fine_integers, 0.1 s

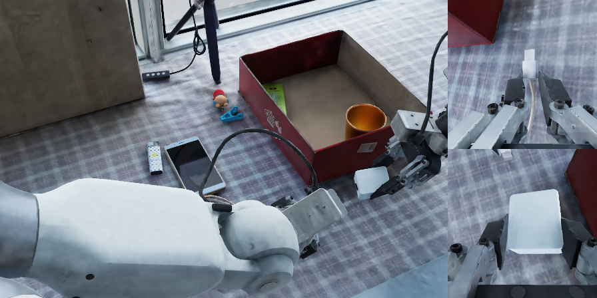R 410 -221 65, 18 59 -78, 95 -32 -2, 42. L 409 -102 33, 44 -57 -70, -89 -15 -44, 14. Camera 13 220 719, 63 -27 -72, -40 -92 0
40989,-22135,6450,-21543,-15280,-7295,4160,40866,-10201,3270,19892,-19797,11735,1385

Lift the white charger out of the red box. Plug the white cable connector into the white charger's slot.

40589,-22074,4072,-20848,-16067,-6819,0,41598,-11240,3070,19062,-20661,11941,0
